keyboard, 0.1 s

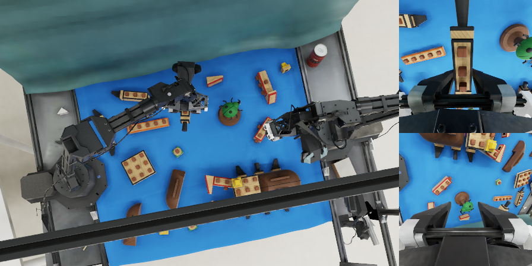R 231 1125 244, -34 94 -4, -89 -33 -32, 54. L -53 1245 345, -1 100 -3, 100 1 -4, 31. Camera 1399, 0 98 21, 100 0 0

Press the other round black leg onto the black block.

L> a1 f22 s3 x31
